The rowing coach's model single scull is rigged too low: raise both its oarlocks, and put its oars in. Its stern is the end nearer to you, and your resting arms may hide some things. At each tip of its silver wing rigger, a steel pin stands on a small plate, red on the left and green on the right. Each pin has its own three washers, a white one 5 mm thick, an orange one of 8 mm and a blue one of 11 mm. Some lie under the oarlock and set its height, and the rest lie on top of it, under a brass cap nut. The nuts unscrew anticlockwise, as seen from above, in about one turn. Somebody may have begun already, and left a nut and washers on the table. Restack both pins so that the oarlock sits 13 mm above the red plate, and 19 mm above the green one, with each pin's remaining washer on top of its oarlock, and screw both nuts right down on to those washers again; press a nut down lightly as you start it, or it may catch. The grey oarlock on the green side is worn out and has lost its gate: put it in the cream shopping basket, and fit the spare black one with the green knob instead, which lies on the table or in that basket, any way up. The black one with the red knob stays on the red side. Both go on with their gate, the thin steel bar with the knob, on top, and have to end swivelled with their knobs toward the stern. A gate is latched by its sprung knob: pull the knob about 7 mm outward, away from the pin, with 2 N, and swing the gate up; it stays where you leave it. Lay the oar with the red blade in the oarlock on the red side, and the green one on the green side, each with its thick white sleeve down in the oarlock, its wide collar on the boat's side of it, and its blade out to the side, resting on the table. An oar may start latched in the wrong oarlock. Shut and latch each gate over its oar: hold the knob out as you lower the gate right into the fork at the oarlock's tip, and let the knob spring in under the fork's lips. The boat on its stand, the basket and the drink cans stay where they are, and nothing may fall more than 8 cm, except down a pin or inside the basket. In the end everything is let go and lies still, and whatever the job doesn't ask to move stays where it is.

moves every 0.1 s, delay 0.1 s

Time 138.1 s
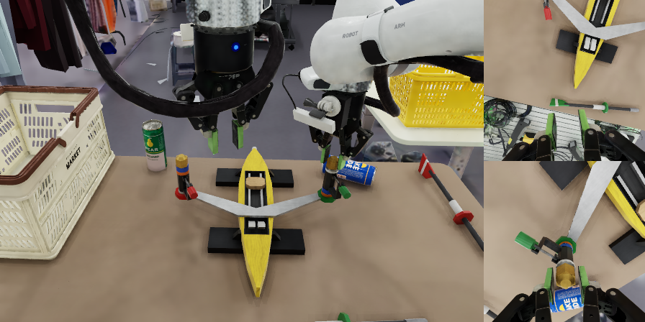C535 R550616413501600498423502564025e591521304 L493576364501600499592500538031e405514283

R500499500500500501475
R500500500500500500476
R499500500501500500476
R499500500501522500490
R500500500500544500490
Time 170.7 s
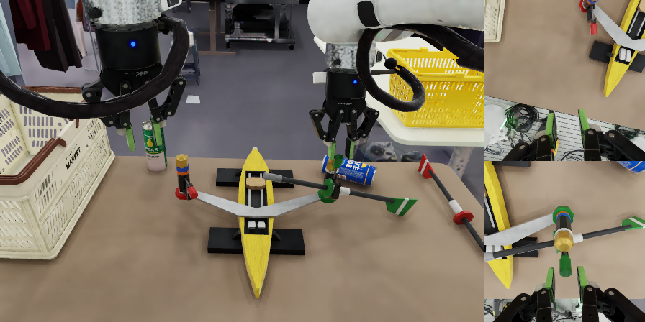C535 R552608406501598478600501508032e590523309 L463576365501600499592500538031e392513268

R499505500
R500503500
R500502500501499500468
R500501501501499500468
R499500501501500500471
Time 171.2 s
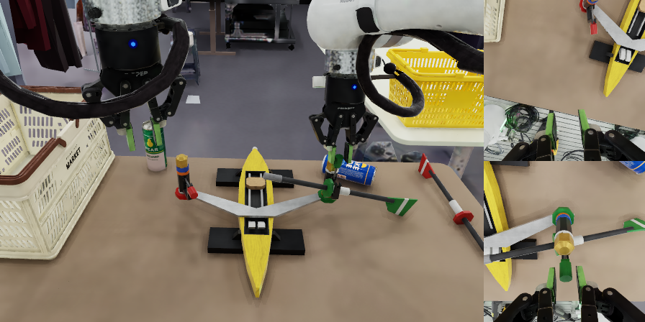C535 R552609406501598479600501509019e590523308 L463576365501600499592500538031e392513268

R499501501500500500481
R499501501500500500485
R499501501500500500485
R499501501500500500485
hold
R500503494503500500490
R500505487506500501490
R501509481508500501490
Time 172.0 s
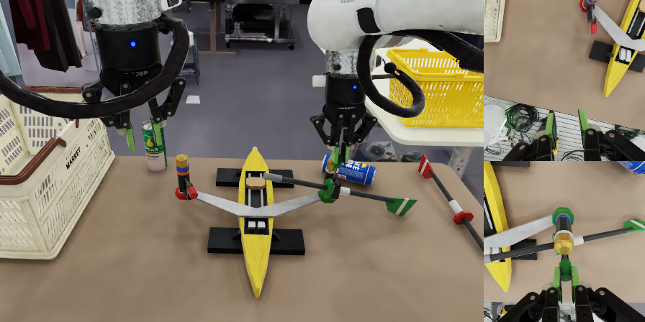C535 R552609405501599484600501509016e591521304 L463576365501600499592500538031e392513268

R502512477507500501490
R501514478507501501490
R501515479509501502490
R501515479507500501490
R501514479504500501490
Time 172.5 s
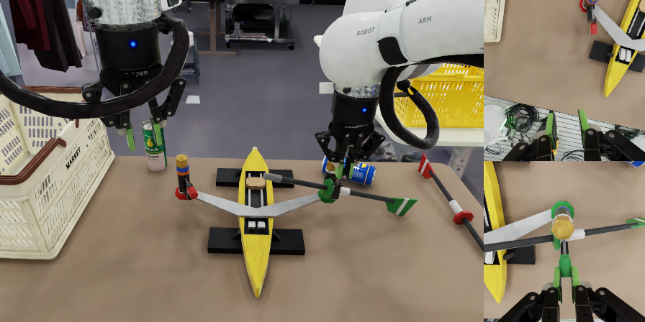C535 R553614396499600499600501509016e592515290 L463576365501600499592500538031e392513268

R501515482
R501515485
R500517489
R500515492
R500509495
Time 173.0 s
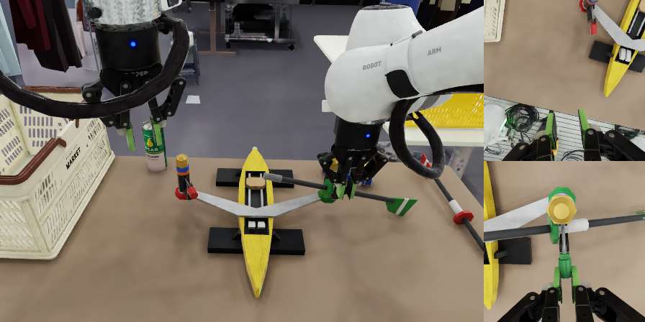C535 R554621391499600500600501509016e593514285 L463576365501600499592500538031e392513268

R500509496
R500510496
R500510496
R500507497
R500506497
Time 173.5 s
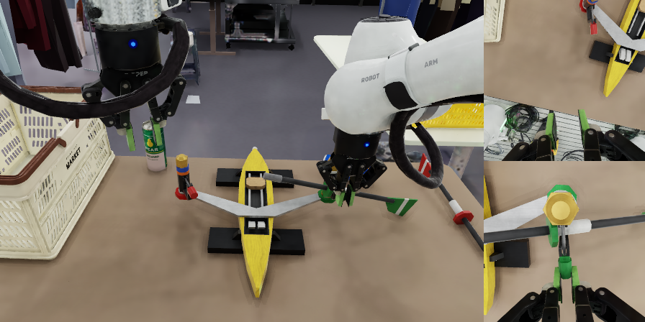C535 R554624390499600500600501508015e593514286 L463576365501600499592500538031e392513268

R499505500
R499505503
R499505503
R499505501
R499505501
R499505501499500500517
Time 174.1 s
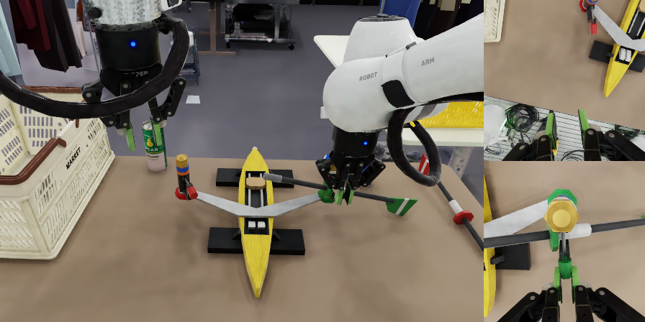C535 R553624392499600500600501508015e593514288 L463576365501600499592500538031e392513268

R499505501500500500517
R500505501500500500517
R501501501500500500509
R501497500
R501498499
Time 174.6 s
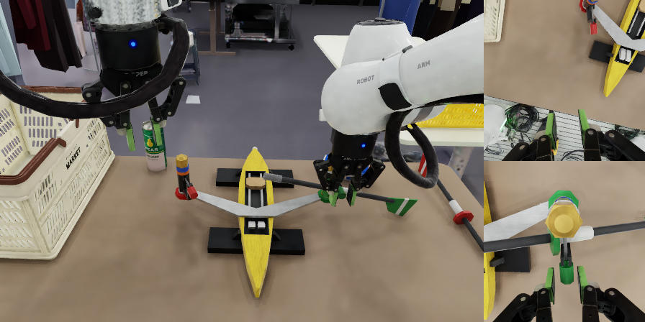C535 R553626392499600500600501508033e592515288 L463576365501600499592500538031e392513268

hold
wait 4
R500490500 L500504507500506500510
R500480500 L501507513500512500510
R500467500 L502511521500515500507
R499464500 L503512524500517500500
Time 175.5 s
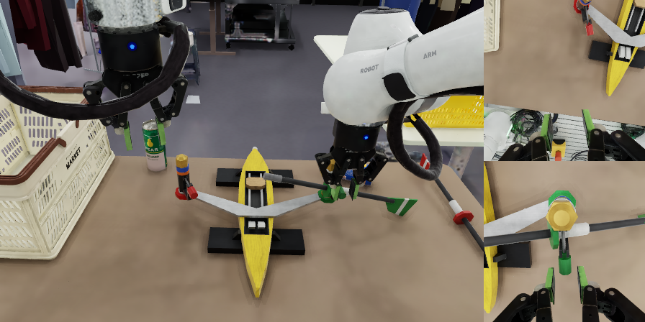C535 R553618392499600500600501508033e593514286 L463578370500600499597500525041e394513271

R499478500 L502506515500511500500
R499482500 L502506515500511500500
R500482500 L502507517500516500500
R500478500 L502513525500518500500
R500483499 L503514526500518500500
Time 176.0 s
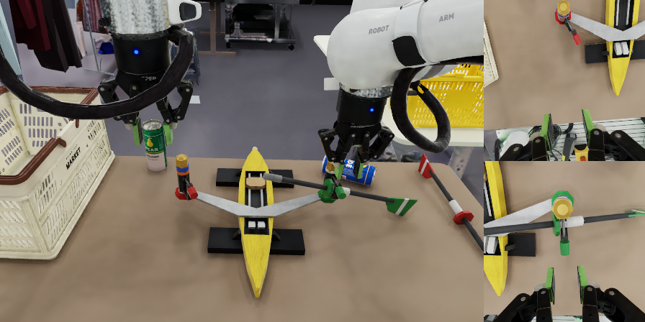C535 R553606392499600500600501508033e593513283 L464583379500600499600500497041e397513278

R499494500 L504511523500519500500
R499496501 L503510522500519500500
R499497501 L502512524500518499500
L502512525500518499500
L502511523500518500500
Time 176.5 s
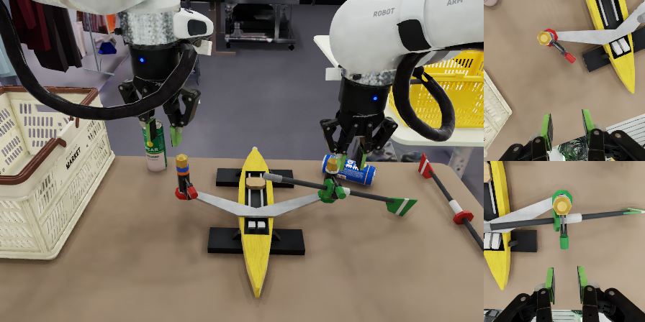C535 R553604392499600500600501508033e594513281 L465589391500600499593500463041e403515288

L503511524500518500500
L503512524500518500500
L502511524500519500500
L502511524500519500500
L503511524500518499500
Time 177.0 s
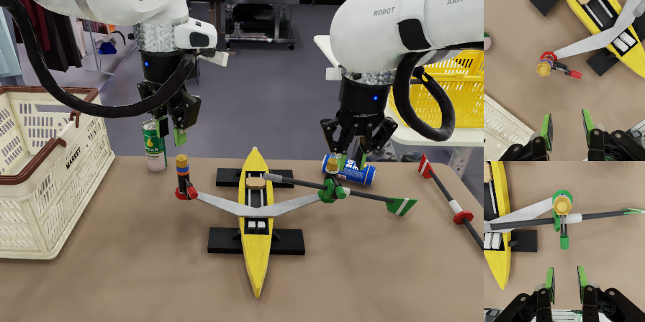C535 R553604392499600500600501508033e594513282 L467595402499600500575501434041e408518297

L502507515499510499500
L502506512499509499500
L502505512500512500500
L502507515500511500500
L501506510500506500500
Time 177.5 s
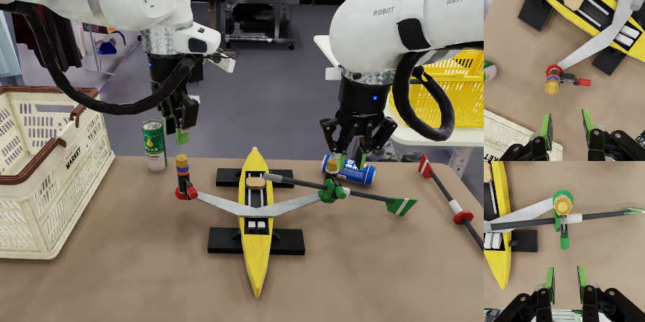C535 R553604392499600499600501508033e594513282 L468599410499600499559500420041e411520303

L501503507500505500500
L501502506500506500500
L501504508500506500500
L501505508500505500500
L501503508500505500500
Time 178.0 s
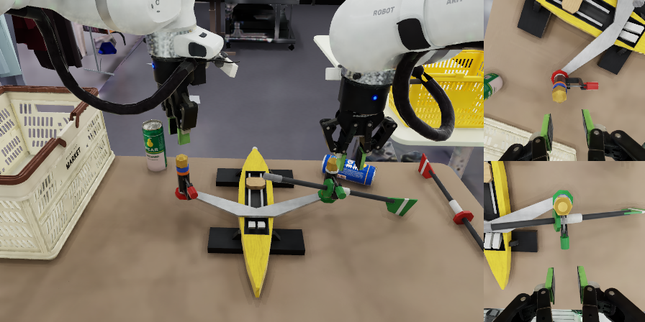C535 R553604392499600499600501508033e594513282 L468601413499600499551500414041e412522306

L501503508500505500500
L501503507500504500500
L500502503
hold
hold
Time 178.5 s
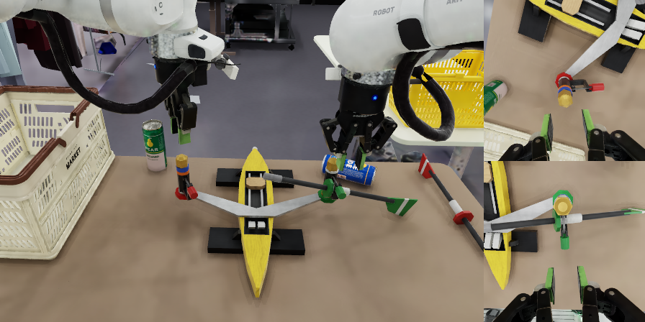C535 R553604392499600499600501508033e594513282 L468602415499600500547500412041e413523308

hold
L500502500500507499500
L500504500500513500500
L500506500500516500500
L500506500500517500500
L499506501500517499500
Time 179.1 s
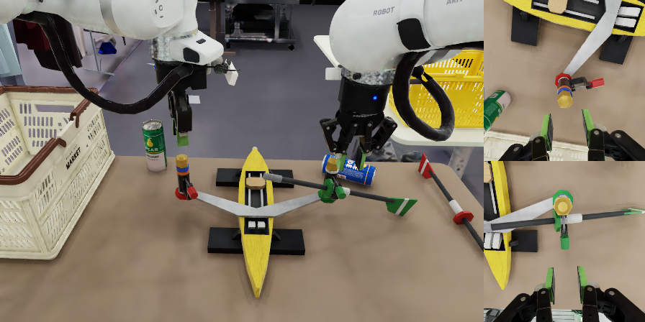C535 R553604392499600499600501508033e594513282 L468603415498600500526500403041e413523308

L499507501500517499500
L500506500500517499500
L501506500500517500500
L500506500500518500500
L500507501500517500500
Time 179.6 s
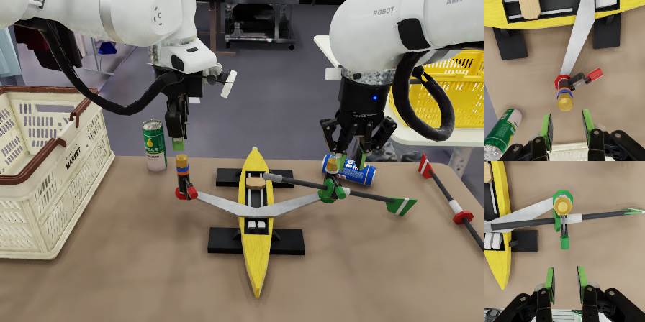C535 R553604392499600499600501508033e594513282 L468606415499600500493500400041e412523309

L500507501500517499500
L499506501500517500500
L499506500500517500500
L500506500500517500500
L500507501500518499500
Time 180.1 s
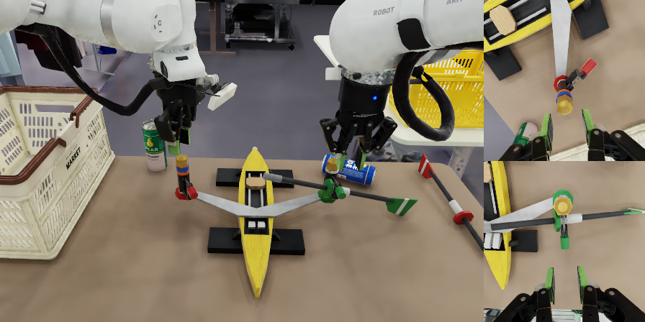C535 R553604392499600499600501508033e594513282 L468609414499600500462499407041e412523309

L499507501500518499500
L500504501500510500500
hold
hold
hold
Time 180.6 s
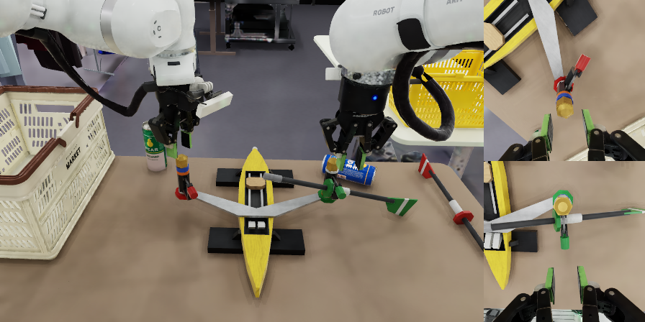C535 R553604392499600499600501508033e594513282 L468610414499600500448500415041e412524310

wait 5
L500507500
L501511500
L501513501
L501509501
L500506500
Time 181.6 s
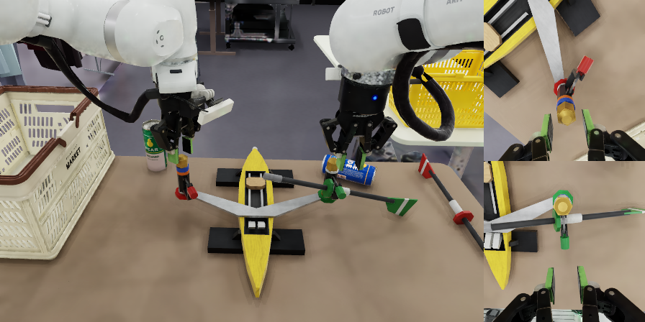C535 R553604392499600499600501508033e594513282 L468615415499600500448499414041e412524311

L500507500
L500508500
L500506500
L500504500500501500500
L500503500
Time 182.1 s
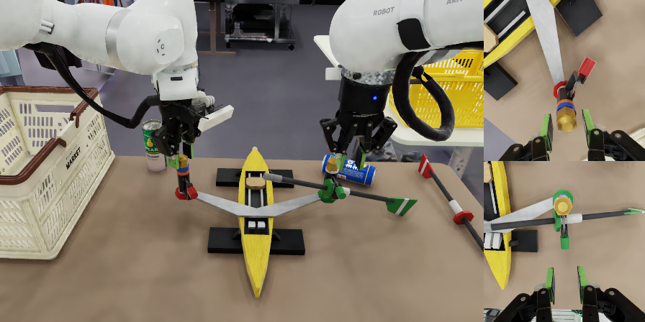C535 R553604392499600499600501508033e594513282 L468617415499600500448499415041e413525311

L500503500500501500460
L500501501500500500460
L500500501500500500463
L500500500500500500473
L501501500501500500476
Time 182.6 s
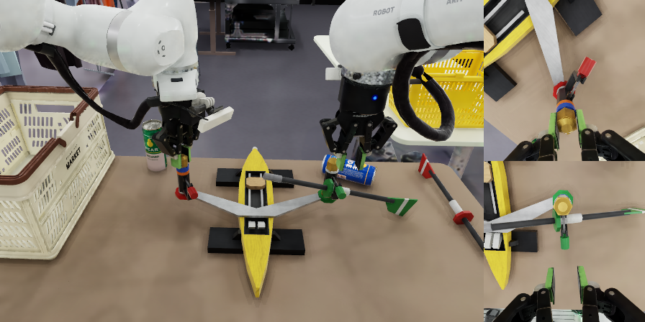C535 R553604392499600499600501508033e594513282 L468618415498600499448499415025e413525312

L501501500501500500476
L501501500500500499476
hold
hold
hold
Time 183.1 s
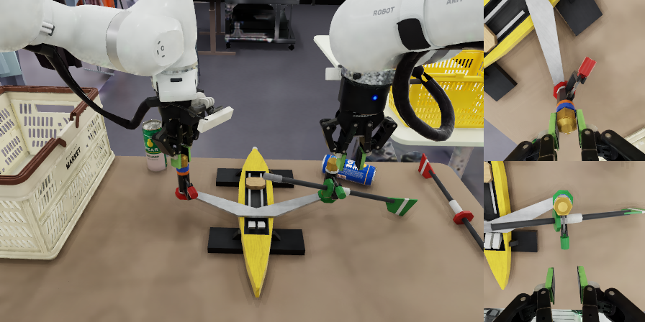C535 R553604392499600499600501508033e594513282 L468618415499600500448499415025e413525311

hold
L501500500500491500490
L500500500500482500490
L500500500500466500490
L500500500500453500490
L500500500500449501490
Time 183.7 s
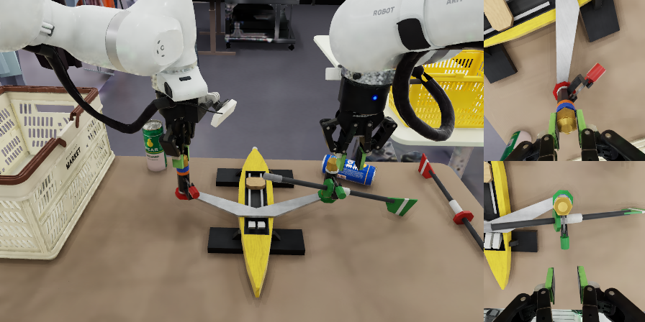C535 R553604392499600499600501508033e594513282 L468618415499600499493499400025e413525311

L501500500500449501490
L501500500500449500490
L501500500500449500490
L501500500500449500490
L501500500501449500490
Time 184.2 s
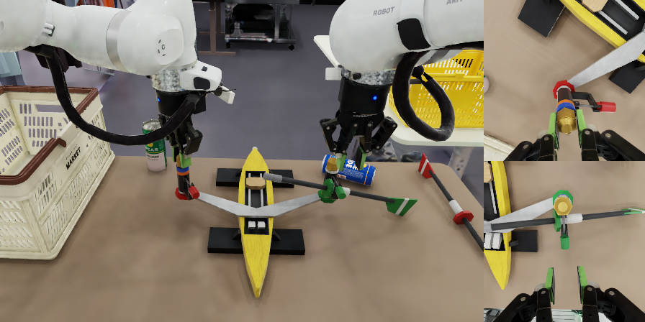C535 R553604392499600499600501508033e594513282 L468617415500600498578499437025e414525310

L501500500501449500490
L501500500500449500490
L501500500500449500490
L501500500500449500490
L501500500500449500490
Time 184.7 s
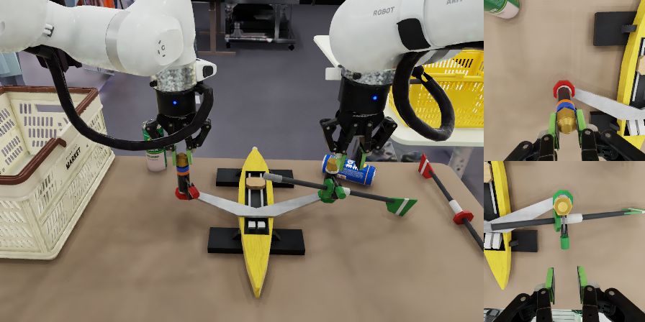C535 R553604392499600499600501508033e594513282 L467617415501600499596499528025e415524309

L501500500500449500490
L501500500500462500490
L501500500500475500490
L501500500500488500490
L501500500500497500490
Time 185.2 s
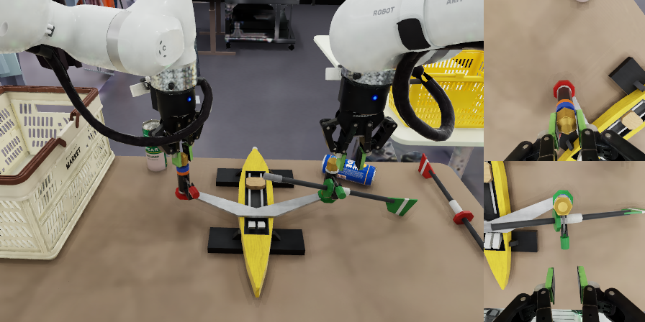C535 R553604392499600499600501508033e594513282 L467617415502600500563499578025e416524309

L501500500500500500514
L501500500500500500513
L501500500500500500513
L500499500500500500505
L498498500
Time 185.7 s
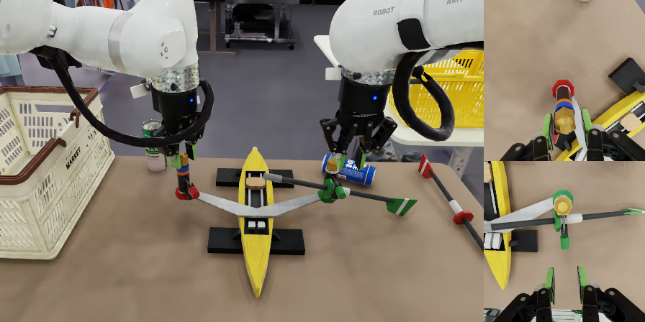C535 R553604392499600499600501508033e594513282 L468617415502600500563499577038e416524309

hold
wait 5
L500500500500509500500
L500500500500518500500
L500500500500535500500
L500500501500549500500
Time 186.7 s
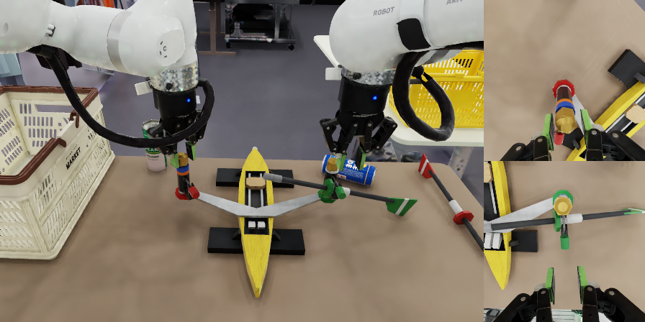C535 R553604392499600499600501508033e594513282 L468617415501600499583499556037e416524309

L499500501500554500500
L499500501500554500500
L500500501500554500500
L499499501500555500500
L499499502500553500500
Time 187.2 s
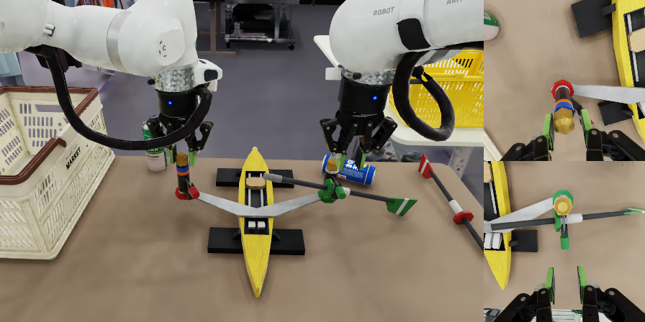C535 R553604392499600499600501508033e594513282 L468617415500600498592499461037e415524310

L499500502500532500500
L500500502500532500500
L500501501500547500500
L500500501500554500500
L498500502500554500500
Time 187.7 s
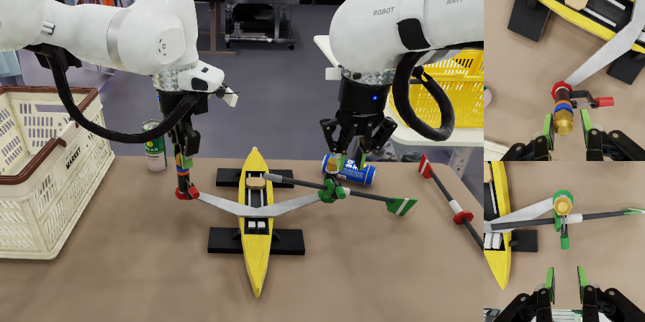C535 R553604392499600499600501508033e594513282 L468617415499600499534499406037e414524310

L500500502500554500500
L500500502500554500500
L499501502500554500500
L499500502500540500500
L500500502500526500500
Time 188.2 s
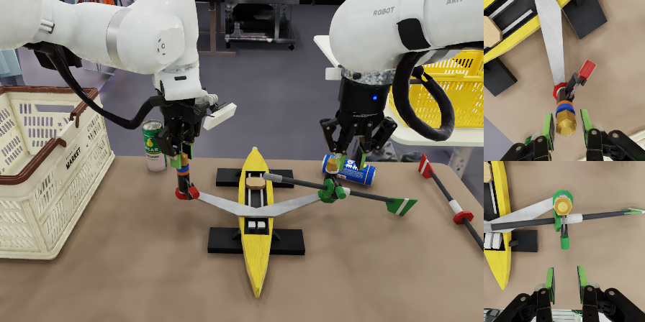C535 R553604392499600499600501508033e594513282 L468617414499600499445499416037e412525311

L500500502501512500500
hold
L499500501500500500463
L500500500500500500463
L500500501500500500466
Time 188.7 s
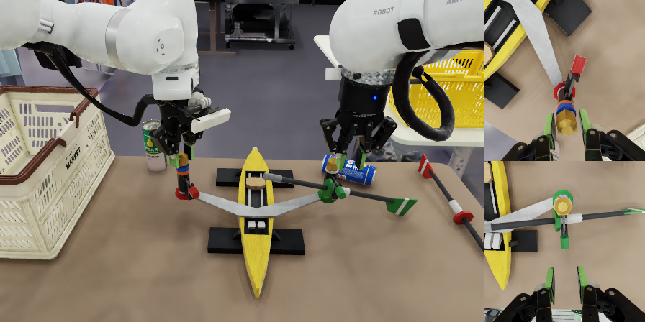C535 R553604392499600499600501508033e594513282 L468617414499600500437499423025e412525311

L500500501500500500475
L500500501500491500476
L500500501500482500476
L500499501500466500490
L500499501500453500490
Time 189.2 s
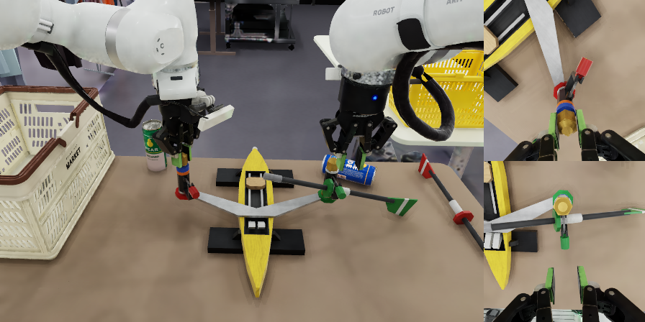C535 R553604392499600499600501508033e594513282 L468617414500600499461499408025e412525311

L500499501500449501490
L500499501500449501490
L500499501500449500490
L500500501500449500490
L500499500500449500490
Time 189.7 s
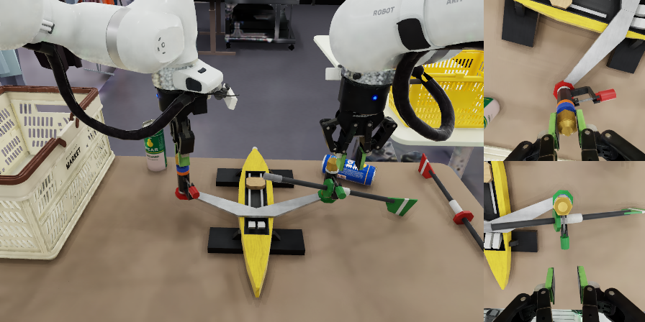C535 R553604392499600499600501508033e594513282 L468616415500600499554499416025e413525311

L500499500500449500490
L500499500500449500490
L500500500500449500490
L500500499500449500490
L500499499500449500490
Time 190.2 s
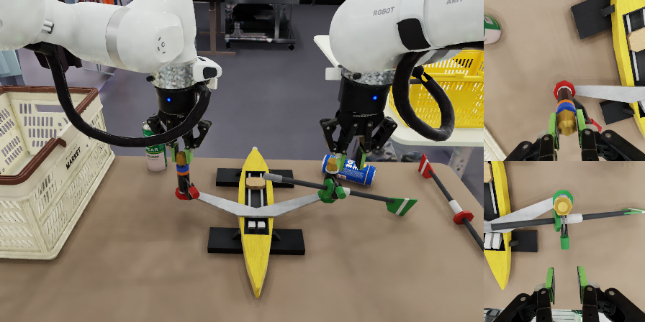C535 R553604392499600499600501508033e594513282 L467616415501600499600499497025e414524310

L500499499500450500490
L501499499500450500490
L501500499500462500490
L501500499500475500490
L501498499500488500490
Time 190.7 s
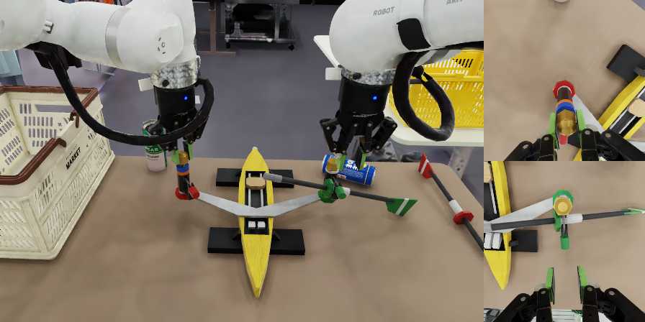C535 R553604392499600499600501508033e594513282 L467616415501600499574499567025e415524309

L501496499
L501497500
L501498499
hold
hold
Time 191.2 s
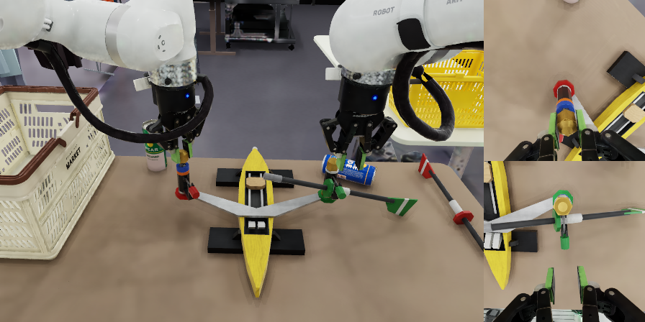C535 R553604392499600499600501508033e594513282 L467615415501600500573499569025e415524309

L501490500
L501480500
L500478505500502500490
L500485510500504500490
L502504523500508500490
L504514531499511500490
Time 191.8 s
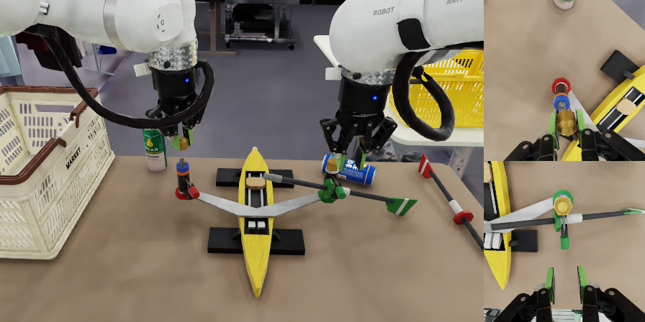C535 R553604392499600499600501508033e594513282 L468608419501600500577499564025e416526311

L505517530499510500490
L505518525499510500490
L504520522500511500490
L503525523500511499490
L504529521500511499490
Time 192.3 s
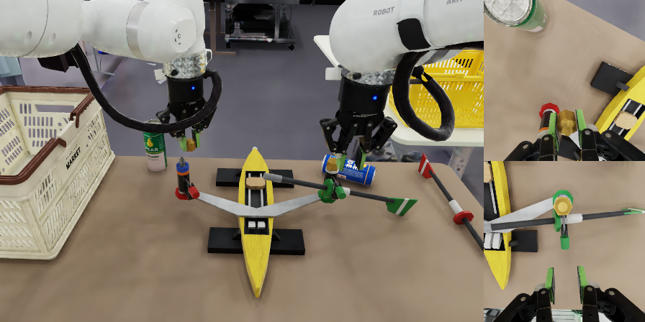C535 R553604392499600499600501508033e594513282 L470620432501600499588500548025e421536323

L504530516500512499490
L503530513500512500490
L502532513500511500490
L501529511500510500490
L501525509500509500490
